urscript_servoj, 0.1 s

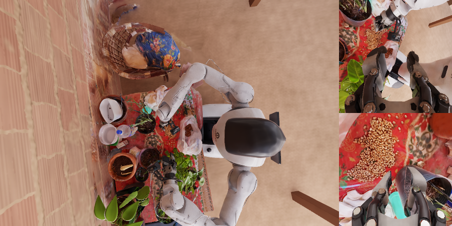R joints 15 -61 -28 -86 -58 -46 6, 449 -36 157, 3 44 -90, 75 58 31, 24. L joints -26 -27 0 -100 -47 -6 -67, 410 126 468, 8 -77 -63, -66 -52 55, 34. Camera 406 -52 1452, 1 -7 -100, -100 -2 0
servoj([0.2623, -1.0639, -0.4817, -1.5085, -1.0153, -0.8083, 0.1068]) # right
rq_move(204) # right
servoj([-0.4518, -0.4648, -0.0023, -1.7379, -0.8230, -0.0988, -1.1764]) # left
rq_move(183) # left

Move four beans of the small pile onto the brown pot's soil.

servoj([0.3258, -1.0220, -0.5595, -1.5517, -1.2263, -0.8413, -0.0821]) # right
rq_move(203) # right
rq_move(181) # left
